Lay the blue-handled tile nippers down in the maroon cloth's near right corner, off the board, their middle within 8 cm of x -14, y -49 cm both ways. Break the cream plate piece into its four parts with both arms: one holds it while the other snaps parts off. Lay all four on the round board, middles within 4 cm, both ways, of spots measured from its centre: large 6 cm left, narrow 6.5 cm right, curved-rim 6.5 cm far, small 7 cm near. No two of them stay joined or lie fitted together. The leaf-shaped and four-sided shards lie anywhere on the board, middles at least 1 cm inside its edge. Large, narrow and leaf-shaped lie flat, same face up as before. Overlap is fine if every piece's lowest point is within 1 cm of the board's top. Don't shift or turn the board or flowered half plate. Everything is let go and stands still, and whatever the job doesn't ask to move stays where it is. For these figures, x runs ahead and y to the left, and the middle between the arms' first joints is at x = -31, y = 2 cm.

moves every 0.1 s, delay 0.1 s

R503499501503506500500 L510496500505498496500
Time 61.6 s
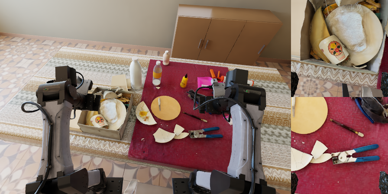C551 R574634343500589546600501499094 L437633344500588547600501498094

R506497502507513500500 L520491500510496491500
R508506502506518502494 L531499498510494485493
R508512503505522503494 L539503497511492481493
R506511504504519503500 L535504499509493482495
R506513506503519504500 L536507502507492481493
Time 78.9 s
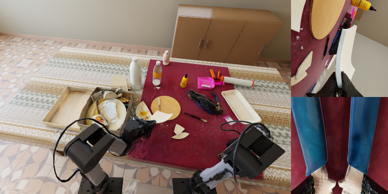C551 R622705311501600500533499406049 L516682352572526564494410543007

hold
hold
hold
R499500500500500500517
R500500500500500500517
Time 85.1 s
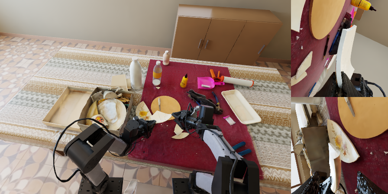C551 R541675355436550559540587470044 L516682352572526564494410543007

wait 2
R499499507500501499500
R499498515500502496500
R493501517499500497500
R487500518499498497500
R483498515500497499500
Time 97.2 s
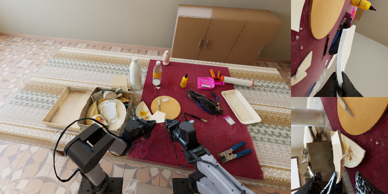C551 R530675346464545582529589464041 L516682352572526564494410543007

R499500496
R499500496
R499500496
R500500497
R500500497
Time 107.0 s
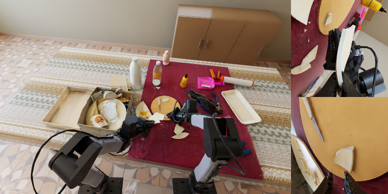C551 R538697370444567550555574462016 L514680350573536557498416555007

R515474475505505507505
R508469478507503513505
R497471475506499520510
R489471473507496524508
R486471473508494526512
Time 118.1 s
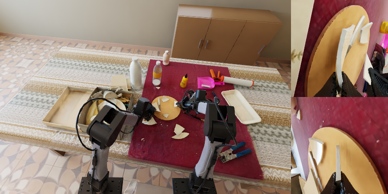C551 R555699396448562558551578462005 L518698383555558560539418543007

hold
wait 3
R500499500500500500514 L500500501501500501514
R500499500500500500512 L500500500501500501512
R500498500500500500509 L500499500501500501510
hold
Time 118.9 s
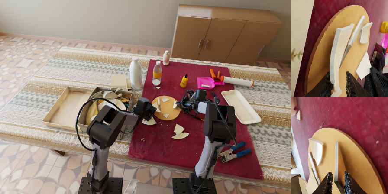C551 R555699396448562558551578463017 L518698383555558560539418543019

R504495496500501500500 L498496497
R508491492501503500500 L496493493
R511487489501503500500 L493491489501500500500
R511482485502504499500 L491493485
R514481474501504498500 L490497475498500501500
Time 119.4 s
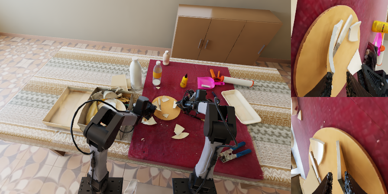C551 R556697395448562559551578463017 L517691382557554562537416540019

R517483464499504498500 L491498469496499500500
R516485467498500496500 L492488471495498500500
R512488473498496494500 L493479478495496501500
R507492476498493492500 L496473482495496502500
R502498474496489490511 L495475480493495504500
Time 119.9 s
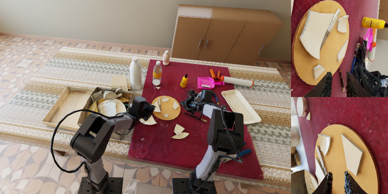C551 R560690388451563561555576465017 L515679375558551564534414539019

R501498474496487488511 L494476481491494505500
R501497475497486488506 L494479483491494505500
R497497475497485488507 L488482479490496505509
R493498474497484488507 L482487474488498506509
R491498474497483488500 L478489470487500506505
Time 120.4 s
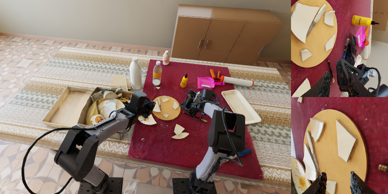C551 R560691383452570552569567474033 L513664368555555563534416543027

R492497474497483488507 L475490468488501507510
R492496474497483488507 L472493467489502508510
R494496474497484488500 L471498467489503509506
R495496473497484488507 L471499466489503509511
R495497472496484488507 L471497466489502509511
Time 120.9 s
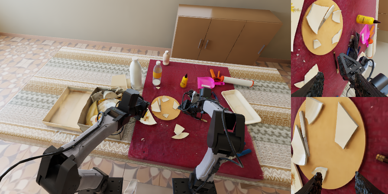C551 R557692378453577543582556487043 L502654358552562560538421548042

R496497473496485488500 L473498467489502508506
R496497472496483487507 L472494468490502507509
R496497470496481486507 L472492468490502507509
R497496473496485489500 L479497475491502506505
R497496471496484488507 L486499483493502504500
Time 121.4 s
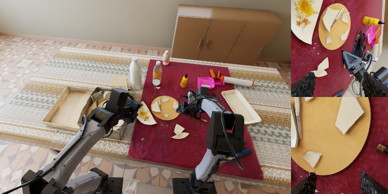C551 R556693373458585533590543503053 L492646348548566557541425552056

R497496469496482486507 L491502490495502503500
R496501462494480484511 L495505494495502503500
R496506455492478484508 L498504496496502502500
R497507455491478483511 L497511501496500504500
R499508454491478483507 L495519505494498506500
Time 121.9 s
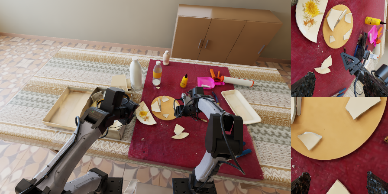C551 R554693367468591525594526523069 L489645346547568556543427553056

R500509454490478482510 L495518506494498506500
R502509454490478482507 L495518505494498506500
R504510456491479482506 L495516504495498506500
R505511457491479482500 L495514504496498505500
R505511458491479482500 L496513504496499505500
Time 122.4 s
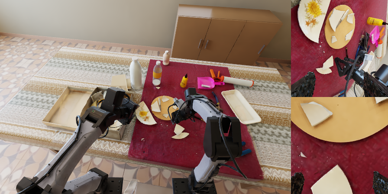C551 R552695360483597517588508547081 L489646347546570555543428555056

R506511459491479481500 L496513504496499505500
R505511460490481484500 L497512503496499504500
R505510461490484486500 L497507502498499503500
R507507466491489490500 L498502501
R508505469491494493500
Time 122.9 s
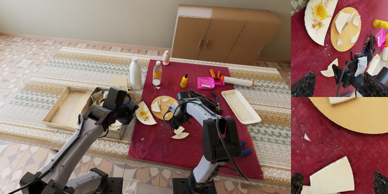C551 R550698355496599512576495564081 L488649347543573553546432557056

R508503476493497496500
R507503481494499497500
R505503483494500497500
R505503486495500498500
R504503489496501498500
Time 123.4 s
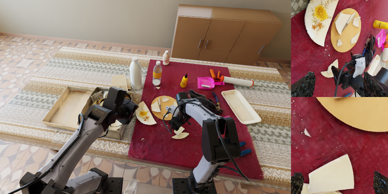C551 R551698355497599512575494566081 L488649348542573553546432557056

R503504491496501498500
R504504491496501498500
R504504491496501498500
R503504490496501499500
R503504490496501499500
R503504490496501499500
R503504490495501499500
R503504490496501499500
R503504491496501499500
R502503492497501499500
R502503492497501499500
R502503492497500499500
R501503493497500500500
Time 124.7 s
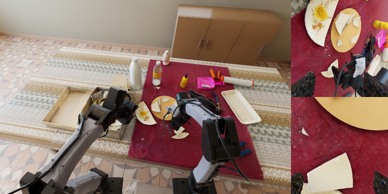C551 R551698354499599512576493565081 L488649348542573553546432557056

R501502495
R500501497
hold
hold
hold
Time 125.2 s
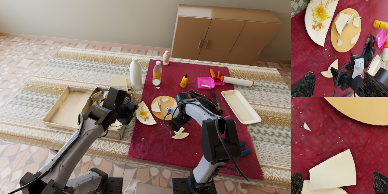C551 R552699353499600510576494565081 L488649348542573553546432557056

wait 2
R500510497496499499500
R501519494493498499500
R501519494493498499500
R502519494493497499500
R501515495494496499500
R501513496495496499500
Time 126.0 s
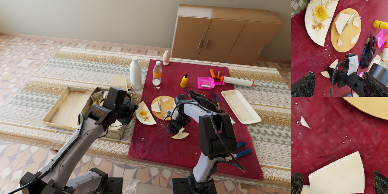C551 R552705350500600501575499566081 L488649348542573553546432557056

R501512496495496499500
R501511497496496499500
R501511497496496499500
R501511497496496500500
R501511496496497500500
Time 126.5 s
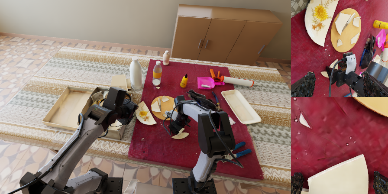C551 R552706350500600500574500567081 L488649348542573553546432557056

R500506498498497500500
R500501500500498500500
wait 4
R500501500500498500460
R500501500500498500460
R500501501500498500460
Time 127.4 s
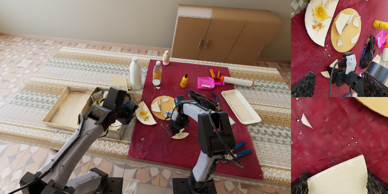C551 R552706350500600500574501568066 L488649348542573553546432557056

R500501501500498500460
R500501501500498500460
R499484509506499500490
R498466517512499501490
R498452516512502501490
